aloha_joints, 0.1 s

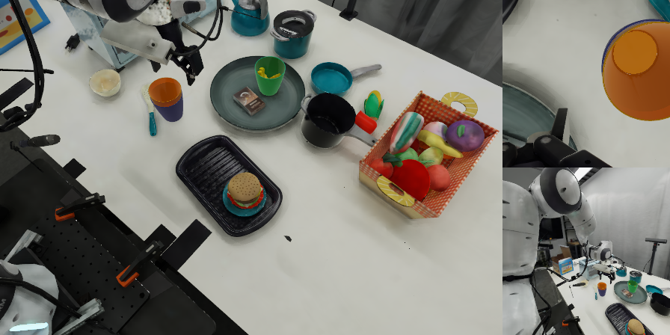R joints 6 16 7 -129 -2 144 -1, 521 119 128, -4 1 -100, -25 97 2, 88. Camera 233 -360 691, 35 30 -89, 64 -77 -1
[0.097, 0.283, 0.119, -2.246, -0.034, 2.510, -0.017, 1.00]

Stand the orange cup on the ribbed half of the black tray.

[0.125, 0.200, 0.130, -2.365, -0.051, 2.583, 0.030, 1.00]
